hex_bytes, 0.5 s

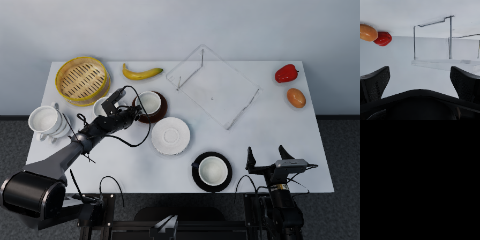R 290 737 186, -2 31 95, -100 4 -4, 100. L -173 786 339, 30 78 55, -76 54 -37, 34. Camera 881, 0 93 37, 100 0 0

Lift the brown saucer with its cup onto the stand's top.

8008008008008008000008AC89C79485477D494A7A
